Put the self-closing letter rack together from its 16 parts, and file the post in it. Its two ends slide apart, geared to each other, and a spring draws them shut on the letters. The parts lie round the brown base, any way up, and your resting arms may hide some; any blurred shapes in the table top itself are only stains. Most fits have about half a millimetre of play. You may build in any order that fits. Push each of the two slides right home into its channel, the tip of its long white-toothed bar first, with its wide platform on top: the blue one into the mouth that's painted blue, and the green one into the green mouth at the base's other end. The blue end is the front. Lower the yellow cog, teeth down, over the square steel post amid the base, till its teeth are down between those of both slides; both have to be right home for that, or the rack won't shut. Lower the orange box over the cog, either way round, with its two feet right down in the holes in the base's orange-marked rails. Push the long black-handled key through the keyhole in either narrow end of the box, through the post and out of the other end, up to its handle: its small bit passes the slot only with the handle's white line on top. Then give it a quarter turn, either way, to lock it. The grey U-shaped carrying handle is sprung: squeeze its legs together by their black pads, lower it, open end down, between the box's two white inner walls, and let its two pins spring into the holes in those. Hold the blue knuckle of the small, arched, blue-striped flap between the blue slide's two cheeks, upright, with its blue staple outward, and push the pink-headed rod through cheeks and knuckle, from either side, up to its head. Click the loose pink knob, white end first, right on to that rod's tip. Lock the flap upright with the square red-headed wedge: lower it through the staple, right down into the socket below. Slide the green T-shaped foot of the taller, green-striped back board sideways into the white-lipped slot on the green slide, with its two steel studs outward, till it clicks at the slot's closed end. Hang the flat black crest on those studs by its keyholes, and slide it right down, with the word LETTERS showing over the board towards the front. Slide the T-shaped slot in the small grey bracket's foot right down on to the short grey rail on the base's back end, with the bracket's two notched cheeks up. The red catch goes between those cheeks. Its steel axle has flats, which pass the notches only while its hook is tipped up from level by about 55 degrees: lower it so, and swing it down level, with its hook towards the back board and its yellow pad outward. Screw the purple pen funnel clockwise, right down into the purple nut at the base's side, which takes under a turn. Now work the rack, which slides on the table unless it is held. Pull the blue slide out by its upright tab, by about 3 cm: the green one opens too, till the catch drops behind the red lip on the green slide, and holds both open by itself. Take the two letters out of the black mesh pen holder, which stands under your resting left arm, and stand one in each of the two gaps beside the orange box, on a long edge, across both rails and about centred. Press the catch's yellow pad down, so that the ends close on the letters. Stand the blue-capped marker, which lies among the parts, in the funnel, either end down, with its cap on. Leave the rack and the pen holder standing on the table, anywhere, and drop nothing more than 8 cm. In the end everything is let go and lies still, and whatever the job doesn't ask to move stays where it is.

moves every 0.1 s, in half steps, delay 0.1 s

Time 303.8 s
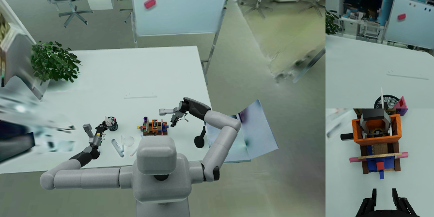C559 R520816404472596499508504600031e596727355 L393802403509525596597476498003e374728287

R539484509499516503500 L488434502
R530488506499512503500 L488434502
R514494503498506501500 L488434502
R505496502 L488434502
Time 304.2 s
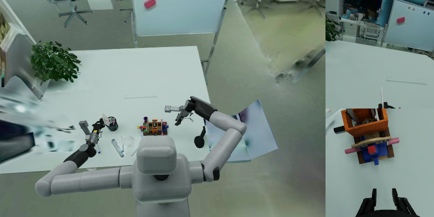C559 R528814405470595500518506598031e601726351 L391791403509525596597476497003e374723280

L490432502503502501498
L492430501503506503498
L500418500506518504498
L508408499508528505498
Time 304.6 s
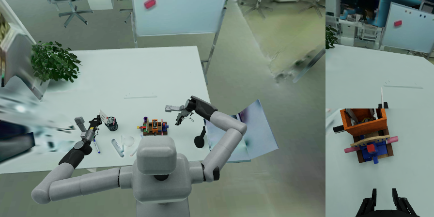C559 R528813405470596500519506598031e602726350 L391778403514524596597477492003e375719273

L512408498511534507498
L522414496512538509498
L533426497511542513498
L543430495514548514498
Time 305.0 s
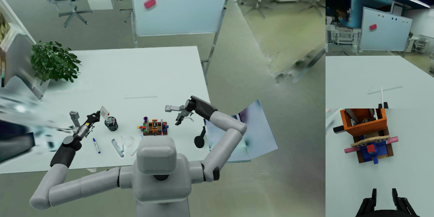C559 R528813405470596500518506598031e602726351 L397762402539520590592482464003e377718268

L551442494514550516498
L556452495514548516498
L562460495514548516498
L566466495515548518498
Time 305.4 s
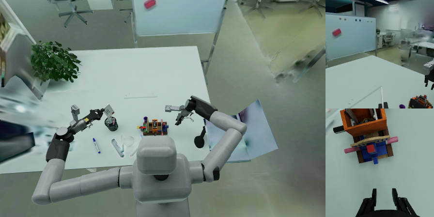C559 R528813405470596500519506598031e602726351 L411751399571519568570498428003e375721275

L566474495516548520498
L568478494516548522498
L571484496516546522498
L573486495519546523498
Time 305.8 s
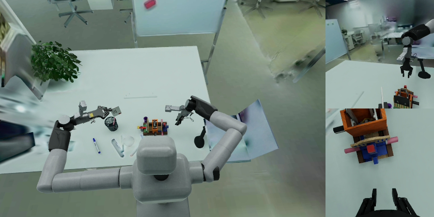C559 R528813405470596500519506598031e602726351 L423748397586525545543513411003e374724286

L574492492518546525498
L575494494518544525498
L575498494520544525498
L575504494520544527498e516480573
